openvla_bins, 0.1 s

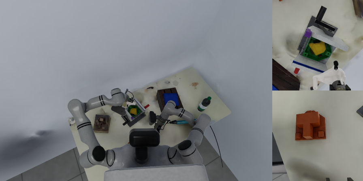R 148 326 1215, -22 70 68, -1 -70 71, 40. L -50 66 1145, 16 12 98, -89 -41 20, 24. Camera 1287, 2 -54 -84

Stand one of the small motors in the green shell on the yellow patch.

129 128 128 128 128 128 158 131 131 132 128 137 140 0
